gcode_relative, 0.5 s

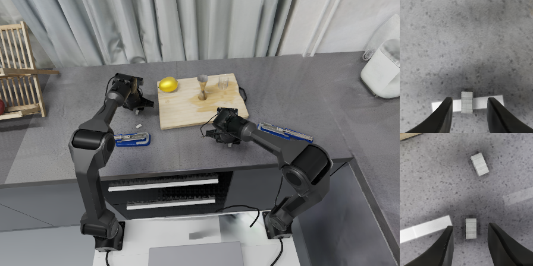R 282 -153 36, 27 -19 -94, -26 -96 12, 34. L 473 220 33, 30 7 -95, -16 -98 -13, 31. Camera -177 -13 781, 56 -3 -83, -7 -100 -1

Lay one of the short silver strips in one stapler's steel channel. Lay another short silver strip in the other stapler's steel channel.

T1 G91 G1 X-0.3 Y-2.5 Z-15.5 A-0.4 B-0.2 C0.2 S33.1
T2 G91 G1 X0.2 Y1.2 Z-15.2 A0.0 B0.0 C0.0 S30.2
